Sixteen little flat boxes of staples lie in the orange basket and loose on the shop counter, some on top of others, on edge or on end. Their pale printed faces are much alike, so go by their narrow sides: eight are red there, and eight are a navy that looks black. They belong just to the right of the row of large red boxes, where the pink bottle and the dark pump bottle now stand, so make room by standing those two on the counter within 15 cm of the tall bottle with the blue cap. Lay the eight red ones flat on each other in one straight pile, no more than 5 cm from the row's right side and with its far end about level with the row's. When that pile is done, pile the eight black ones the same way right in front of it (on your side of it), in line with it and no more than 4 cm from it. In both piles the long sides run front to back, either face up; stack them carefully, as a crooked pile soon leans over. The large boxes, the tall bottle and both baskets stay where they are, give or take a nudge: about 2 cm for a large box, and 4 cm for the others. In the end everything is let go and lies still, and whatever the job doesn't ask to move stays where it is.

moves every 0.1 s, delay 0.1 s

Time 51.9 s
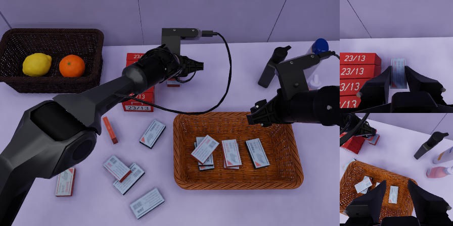C561 R557640325483587547594500533056 L504664372505581558600498495033

R513507487 L504511504
R506505494 L504502504
R502502497 L505498503
L505498502
L504498501
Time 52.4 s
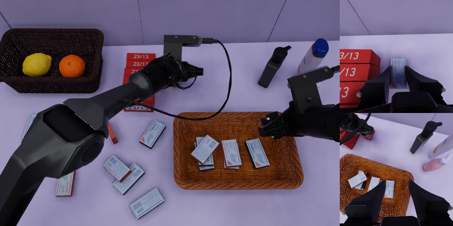C561 R562643320485586548595499531057 L504669373502581559600501496033

R499499498 L504498501
R499499498 L504498501
L504498501
L503498501
hold
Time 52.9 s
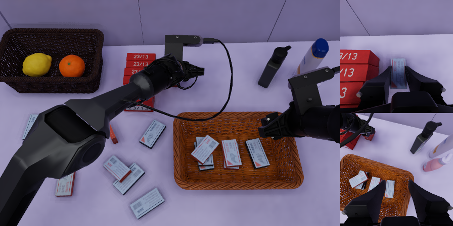C561 R562642320485586548595499531057 L505669373502580560600501496033

hold
hold
hold
R496501499498500501500 L499501500500500500517
R491503497497501502500 L499502500499500500517
R483505496493504504500 L499502499499500500509
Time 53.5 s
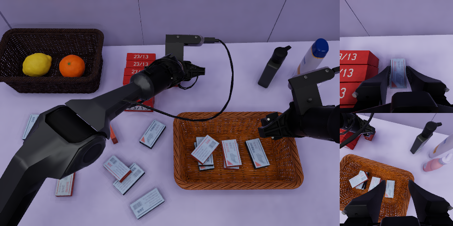C561 R562642320484586548595500531057 L505668373502580560600500496045

R477506494490506506500 L499502499
R473507494487511506500 L499497499
R471507493485515507500 L499491499
R470507493484521505500 L497477494499502498500
R471507493483523503500 L496463490498504496500
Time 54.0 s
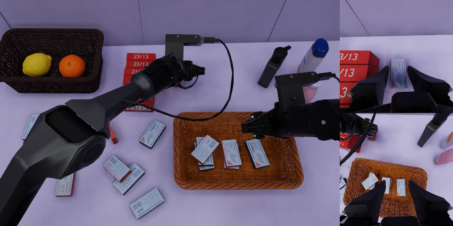C561 R552644318482590539598512517057 L505667373502580560600501496049

R473507494485526500500 L490459475495507495500
R476507494487527498500 L485462462492509494500
R477507494490528495500 L477473448490510492500
R477507494493529493500 L473482441489511491500
R477507494497529491500 L469489438491509489500
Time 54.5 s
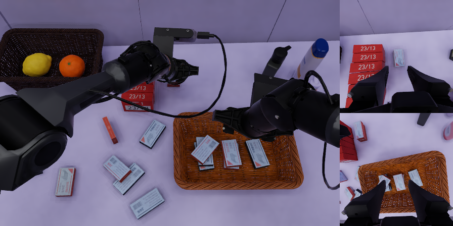C561 R540646315493596527597513480057 L500653358512585551599494486049

R477507495500530489500 L467493437493508488500
R476509495504529489500 L463497438496504488500
R477510495507527488500 L460499440499501489500
R480514496508523488500 L453502441503497492500
R484517498508519488500 L447503442506495495500
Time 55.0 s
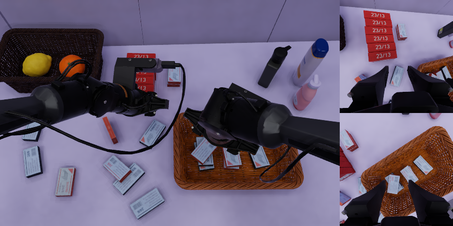C561 R529650312514595528584504446057 L485651331529587540595478480049

R492518500506512491500 L441506445509492498505
R498516501504506494500 L437508448509491500505
R502509502502503496500 L433511451509490503500
R502505502501501497500 L430513453509489506500
R501503502 L429517457507488510500
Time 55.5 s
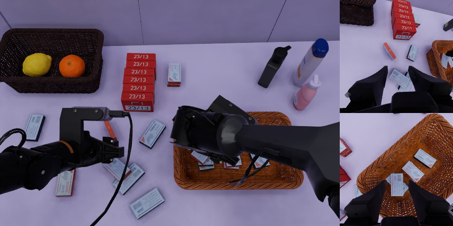C561 R526656311525592530576501435057 L461655306525583550597479487054

R501502502 L428519461505487513500
R501502502 L443522472501490514500
R501501502 L457523480498492513500
L476518490498495509500
L486514494498497506500
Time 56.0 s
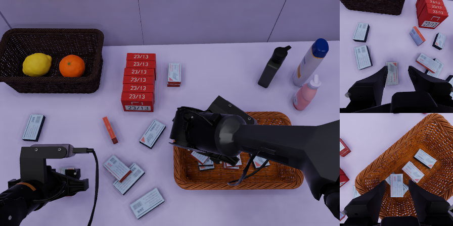C561 R526657312526592530576500435057 L439662293506584554600494498054

L491509497499498503500
L493505497
L494503497
L494503496
L494503496
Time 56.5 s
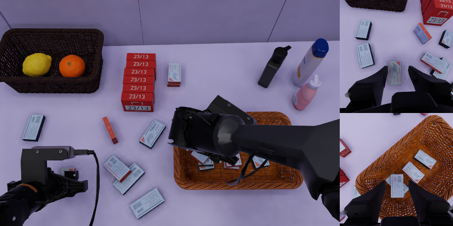C561 R526656312527591531576500435057 L438664293503584553600496499054

L493503496
L495503497
L496502498
hold
hold
